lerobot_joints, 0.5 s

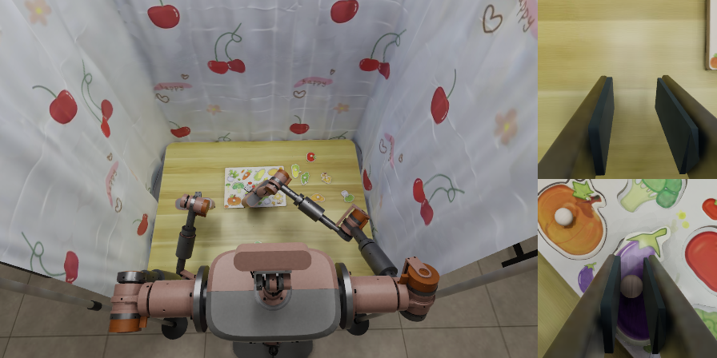R joints 149 -103 -144 -56 38 73 6, 512 99 46, 32 36 -88, 73 -68 -1, 13. L joints -96 -100 116 -123 16 114 -17, 448 308 91, 34 0 -94, 0 -100 0, 25. Camera -122 6 1382, 48 0 -88, -2 -100 -1
{"right_j1.pos": 148.6, "right_j2.pos": -102.6, "right_j3.pos": -144.4, "right_j4.pos": -55.8, "right_j5.pos": 37.7, "right_j6.pos": 73.1, "right_j7.pos": 5.8, "right_grip.pos": 17, "left_j1.pos": -96.1, "left_j2.pos": -99.7, "left_j3.pos": 115.9, "left_j4.pos": -123.0, "left_j5.pos": 16.3, "left_j6.pos": 113.5, "left_j7.pos": -16.9, "left_grip.pos": 32}

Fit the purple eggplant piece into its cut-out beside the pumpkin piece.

{"right_j1.pos": 147.8, "right_j2.pos": -103.2, "right_j3.pos": -144.8, "right_j4.pos": -53.3, "right_j5.pos": 38.6, "right_j6.pos": 70.5, "right_j7.pos": 4.2, "right_grip.pos": 13, "left_j1.pos": -96.1, "left_j2.pos": -99.7, "left_j3.pos": 115.9, "left_j4.pos": -123.0, "left_j5.pos": 16.3, "left_j6.pos": 113.5, "left_j7.pos": -16.9, "left_grip.pos": 33}
